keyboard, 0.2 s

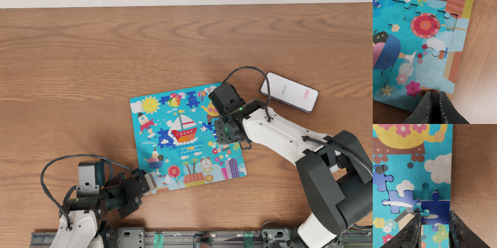R 118 853 270, 2 98 20, 98 -6 17, 26. L -127 869 110, 60 75 28, 44 -1 -90, 0. Camera 890, -1 95 33, 100 2 0

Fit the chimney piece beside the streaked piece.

R> f1 x3
